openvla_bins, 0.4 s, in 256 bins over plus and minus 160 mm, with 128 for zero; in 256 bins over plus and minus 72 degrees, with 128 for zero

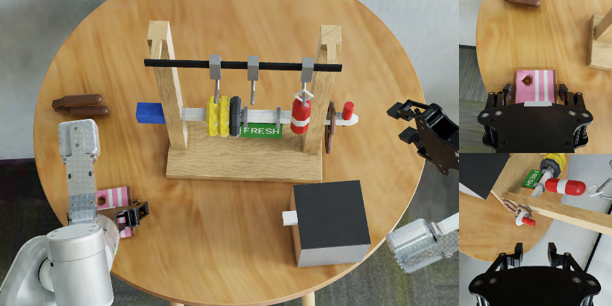R 208 -33 778, -45 -34 83, -48 -69 -55, 32. L -168 81 928, -6 -14 99, 99 -14 4, 69. Camera 877, -2 -45 -89

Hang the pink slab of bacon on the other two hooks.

128 128 128 128 128 128 118 128 128 128 128 128 128 179
